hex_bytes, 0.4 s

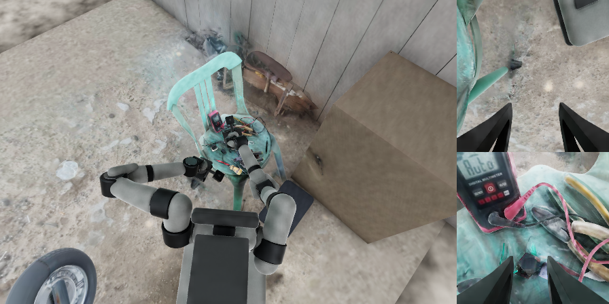R 27 1262 799, -20 70 68, 96 0 29, 30. L -102 1185 500, 1 100 0, -44 0 -90, 43. Camera 1319, 2 88 47, 100 -2 0

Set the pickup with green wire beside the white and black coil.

7657EB8D68098087F9829800800800800800800844
